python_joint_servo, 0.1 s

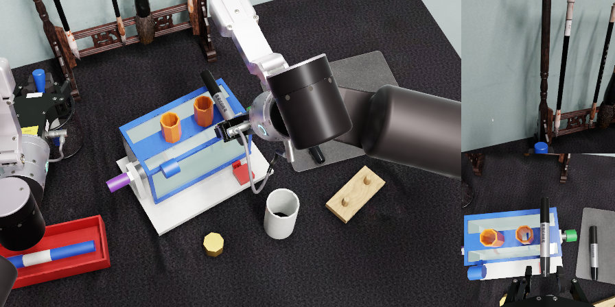R joints 66 32 -69 -102 129 35 -79, 507 -75 175, 52 10 -85, 16 -99 -1, 33. L joints -39 33 53 -69 -55 3 17, 690 185 126, 95 -19 -25, -19 -98 0, 17. Camera 119 59 840, 46 -14 -88, -29 -96 0
right.servo_j([1.152, 0.567, -1.203, -1.777, 2.260, 0.619, -1.373])
right.gripper.move(0.033)
left.servo_j([-0.689, 0.576, 0.920, -1.206, -0.962, 0.044, 0.293])
left.gripper.move(0.017)

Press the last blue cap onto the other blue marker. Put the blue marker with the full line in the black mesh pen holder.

right.servo_j([1.156, 0.568, -1.203, -1.776, 2.262, 0.619, -1.371])
right.gripper.move(0.034)
left.servo_j([-0.687, 0.577, 0.921, -1.205, -0.962, 0.039, 0.288])
left.gripper.move(0.000)
